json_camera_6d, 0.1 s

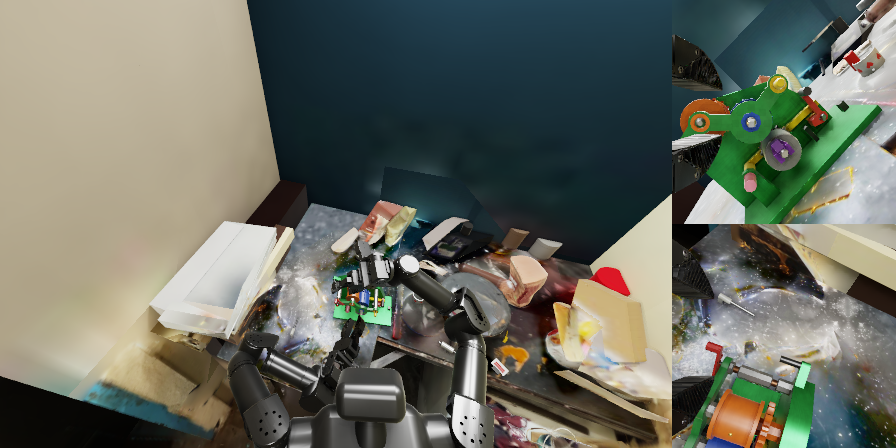R 22 263 1041, -47 49 74, 88 16 45, 69. L 80 389 1064, 33 -50 80, -71 44 56, 40. Camera 1192, 0 -70 -71
{"right": {"position": [0.022, 0.263, 1.041], "rotation": [-0.103, -0.858, 0.504, 0.877, 0.160, 0.453], "gripper": 0.069}, "left": {"position": [0.080, 0.389, 1.064], "rotation": [0.629, 0.748, 0.211, -0.706, 0.436, 0.558], "gripper": 0.040}}

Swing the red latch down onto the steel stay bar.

{"right": {"position": [0.020, 0.266, 1.044], "rotation": [-0.111, -0.855, 0.507, 0.878, 0.155, 0.453], "gripper": 0.030}, "left": {"position": [0.080, 0.389, 1.064], "rotation": [0.628, 0.749, 0.211, -0.707, 0.434, 0.559], "gripper": 0.041}}
